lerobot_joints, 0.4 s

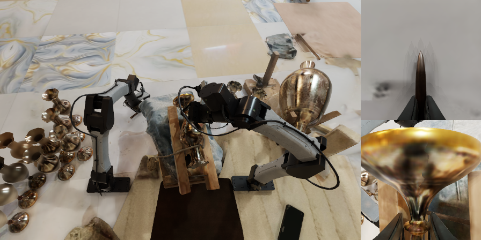R joints 64 82 102 -59 6 56, 182 -16 380, 43 64 -64, 24 -76 -61, 23. L joints -11 127 98 -56 6 28, 428 248 29, 4 -12 -99, -63 -77 7, 8. Camera -183 14 942, 51 -1 -86, -1 -100 1
{"right_j1.pos": 63.7, "right_j2.pos": 82.2, "right_j3.pos": 101.6, "right_j4.pos": -59.3, "right_j5.pos": 5.5, "right_j6.pos": 56.3, "right_grip.pos": 24, "left_j1.pos": -11.0, "left_j2.pos": 127.4, "left_j3.pos": 97.8, "left_j4.pos": -56.5, "left_j5.pos": 6.2, "left_j6.pos": 28.1, "left_grip.pos": 9}

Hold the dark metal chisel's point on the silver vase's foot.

{"right_j1.pos": 64.3, "right_j2.pos": 82.0, "right_j3.pos": 103.4, "right_j4.pos": -60.7, "right_j5.pos": 7.6, "right_j6.pos": 56.5, "right_grip.pos": 7, "left_j1.pos": -10.5, "left_j2.pos": 124.9, "left_j3.pos": 99.6, "left_j4.pos": -58.2, "left_j5.pos": 6.6, "left_j6.pos": 28.6, "left_grip.pos": 0}
